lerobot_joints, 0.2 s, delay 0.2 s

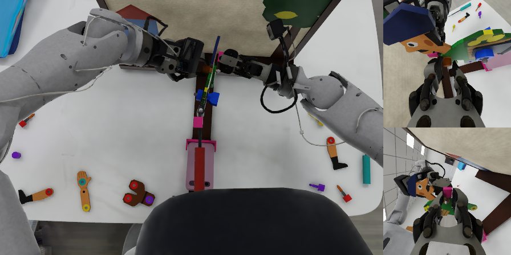R joints -23 -47 -1 -73 51 -38 25, 498 -40 271, 32 95 1, 34 -11 -94, 19. L joints -8 -63 31 -67 53 -37 35, 476 9 267, -6 -85 -53, -91 26 -31, 19. Camera 193 31 1072, 17 0 -99, 1 -100 0
{"right_j1.pos": -22.8, "right_j2.pos": -47.1, "right_j3.pos": -1.3, "right_j4.pos": -73.3, "right_j5.pos": 51.0, "right_j6.pos": -37.9, "right_j7.pos": 24.6, "right_grip.pos": 16, "left_j1.pos": -8.1, "left_j2.pos": -62.8, "left_j3.pos": 31.2, "left_j4.pos": -66.9, "left_j5.pos": 52.7, "left_j6.pos": -37.4, "left_j7.pos": 35.2, "left_grip.pos": 16}

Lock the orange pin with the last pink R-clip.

{"right_j1.pos": -23.1, "right_j2.pos": -46.9, "right_j3.pos": -1.6, "right_j4.pos": -74.0, "right_j5.pos": 50.4, "right_j6.pos": -38.0, "right_j7.pos": 23.8, "right_grip.pos": 0, "left_j1.pos": -8.1, "left_j2.pos": -62.8, "left_j3.pos": 31.2, "left_j4.pos": -66.9, "left_j5.pos": 52.7, "left_j6.pos": -37.4, "left_j7.pos": 35.2, "left_grip.pos": 0}
